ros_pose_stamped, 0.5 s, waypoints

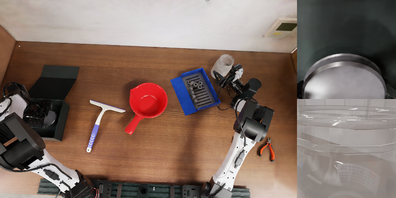R 601 -364 52, 82 56 -4, 57 -82 2, 80. L 298 494 28, 4 1 -100, 100 1 4, 76. Camera 59 0 901, 38 1 -92, 5 -100 1
right_pose: {position: {x: 0.6009, y: -0.3635, z: 0.0521}, orientation: {x: -0.687, y: -0.219, z: -0.664, w: 0.199}}
right_gripper: {position: 0.0800}
left_pose: {position: {x: 0.2983, y: 0.4941, z: 0.0278}, orientation: {x: 0.705, y: 0.709, z: 0.017, w: 0.010}}
left_gripper: {position: 0.0762}

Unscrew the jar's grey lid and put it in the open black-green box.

right_pose: {position: {x: 0.5932, y: -0.3531, z: 0.0531}, orientation: {x: -0.677, y: -0.238, z: -0.658, w: 0.231}}
right_gripper: {position: 0.0383}
left_pose: {position: {x: 0.2900, y: 0.4902, z: 0.0169}, orientation: {x: 0.704, y: 0.710, z: -0.001, w: 0.005}}
left_gripper: {position: 0.0354}
